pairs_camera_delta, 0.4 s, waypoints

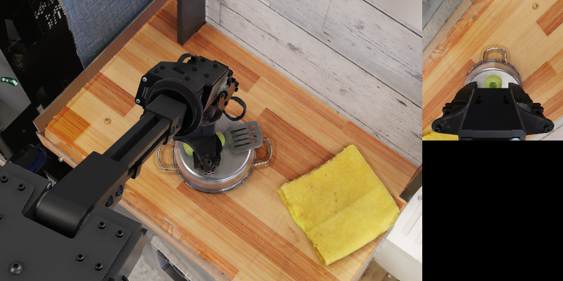R -7 2 777, -1 37 93, -12 -92 37, 42. Camera 768, 0 -38 -93

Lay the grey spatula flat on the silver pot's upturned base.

position x=+15 y=+6 z=-78 rotation rx=+1.0 ry=+0.0 rz=-0.3 grip=+1
